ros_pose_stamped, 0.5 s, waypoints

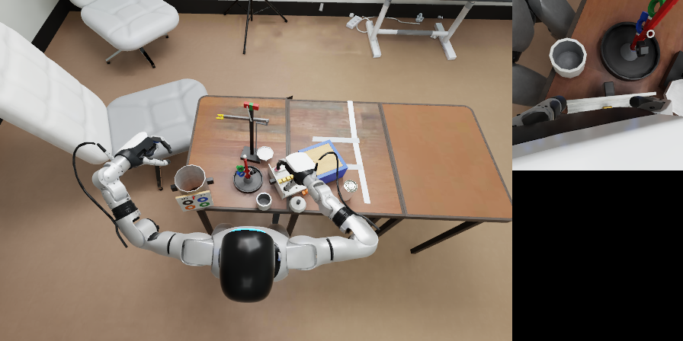R 331 -107 114, -4 51 -86, 94 31 14, 73, tips -20 90 174, -20 179 178, -20 111 95, -39 113 88, -57 125 83. L 319 288 264, 4 -77 -64, 100 2 4, 26, tips 5 115 170, 5 154 172, 13 112 98, 34 115 95, 53 125 92. Camera -173 -20 1067, 49 1 -87, 4 -100 0
right_pose: {position: {x: 0.3311, y: -0.1069, z: 0.1140}, orientation: {x: -0.549, y: -0.792, z: -0.207, w: 0.168}}
right_gripper: {position: 0.0733}
right_thumb: {thumb_x: -0.0204, thumb_y: 0.0903, thumb_z: 0.1745}
right_index: {index_x: -0.0201, index_y: 0.1787, index_z: 0.1782}
right_middle: {middle_x: -0.0199, middle_y: 0.1113, middle_z: 0.0945}
right_ring: {ring_x: -0.0395, ring_y: 0.1135, ring_z: 0.0884}
right_little: {little_x: -0.0574, little_y: 0.1249, little_z: 0.0834}
left_pose: {position: {x: 0.3189, y: 0.2880, z: 0.2635}, orientation: {x: 0.639, y: 0.640, z: -0.285, w: 0.318}}
left_gripper: {position: 0.0264}
left_thumb: {thumb_x: 0.0052, thumb_y: 0.1152, thumb_z: 0.1697}
left_index: {index_x: 0.0051, index_y: 0.1542, index_z: 0.1720}
left_middle: {middle_x: 0.0134, middle_y: 0.1123, middle_z: 0.0976}
left_ring: {ring_x: 0.0337, ring_y: 0.1145, ring_z: 0.0948}
left_little: {little_x: 0.0530, little_y: 0.1246, little_z: 0.0920}

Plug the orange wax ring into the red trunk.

right_pose: {position: {x: 0.2918, y: -0.1641, z: 0.1015}, orientation: {x: -0.640, y: -0.751, z: -0.118, w: 0.111}}
right_gripper: {position: 0.0889}
right_thumb: {thumb_x: -0.0204, thumb_y: 0.0867, thumb_z: 0.1746}
right_index: {index_x: -0.0198, index_y: 0.1824, index_z: 0.1781}
right_little: {little_x: -0.0574, little_y: 0.1250, little_z: 0.0833}
left_pose: {position: {x: 0.3188, y: 0.2879, z: 0.2637}, orientation: {x: 0.639, y: 0.640, z: -0.284, w: 0.318}}
left_gripper: {position: 0.0303}
left_thumb: {thumb_x: 0.0052, thumb_y: 0.1160, thumb_z: 0.1694}
left_index: {index_x: 0.0051, index_y: 0.1535, index_z: 0.1718}
